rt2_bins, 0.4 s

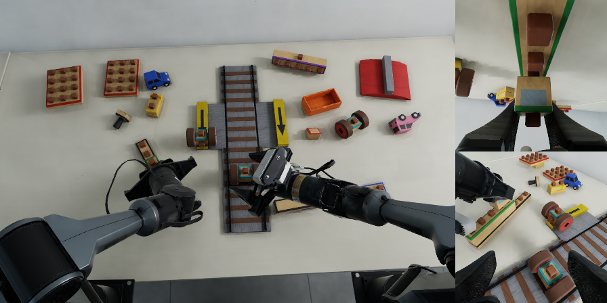R 258 -11 121, 45 75 -50, 86 -52 0, 87. L 289 196 89, 62 34 -70, -48 88 0, 31. Camera -25 34 827, 43 -1 -90, -3 -100 0

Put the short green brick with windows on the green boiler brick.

0 128 128 128 128 128 128 30 128 128 124 128 129 126 255
